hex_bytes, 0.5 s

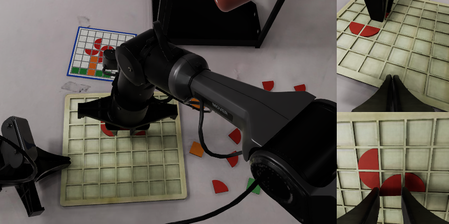R -16 669 308, -11 99 2, 99 11 9, 23. L -121 687 242, 77 55 32, 40 -2 -92, 0. Camera 702, 9 89 45, 100 -10 0

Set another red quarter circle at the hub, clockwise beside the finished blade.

7E682987B7DC7D4800E067FF8007FB8067FF808FFF
